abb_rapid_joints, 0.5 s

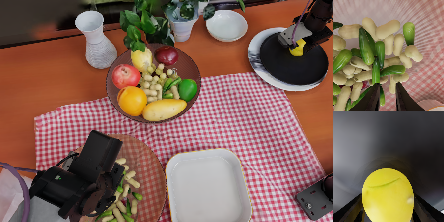R joints -27 135 113 -68 4 -114, 401 -618 39, -3 -6 -100, 100 -5 -3, 46. L joints -50 109 79 -46 -4 -86, 271 98 82, 21 -14 -97, 57 -78 24, 16. Camera 117 25 698, 38 -19 -91, -45 -89 0
T_ROB_R: MoveAbsJ [-26.9,135.5,113.0,-67.7,4.2,-114.2], vmax, fine, tool0;
T_ROB_R: g_MoveTo 45.8;
T_ROB_L: MoveAbsJ [-49.8,109.0,78.6,-45.8,-3.6,-86.0], vmax, fine, tool0;
T_ROB_L: g_MoveTo 16.5;

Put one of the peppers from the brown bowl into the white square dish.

T_ROB_R: MoveAbsJ [-27.0,136.1,112.3,-67.3,4.4,-114.2], vmax, fine, tool0;
T_ROB_R: g_MoveTo 63.2;
T_ROB_L: MoveAbsJ [-50.1,113.3,84.8,-52.7,-1.1,-83.4], vmax, fine, tool0;
T_ROB_L: g_MoveTo 27.3;
